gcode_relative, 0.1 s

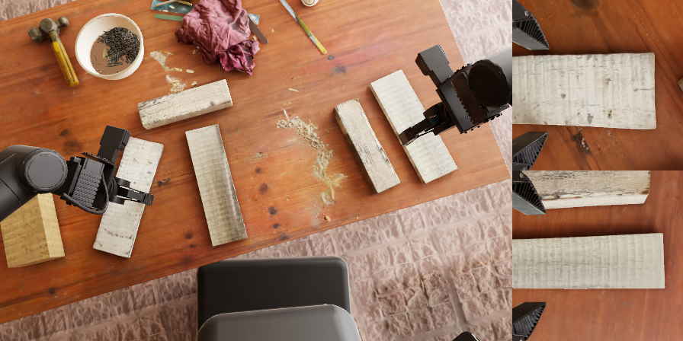R 452 -353 63, 0 -1 -100, 41 -91 0, 108. L 311 354 4, 0 0 -100, -25 -97 0, 104. Camera 207 0 945, 17 4 -98, 1 -100 -4

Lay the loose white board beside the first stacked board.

T2 G91 G1 X-0.1 Y0.3 Z-0.1 A0.0 B0.0 C0.0 S61.7
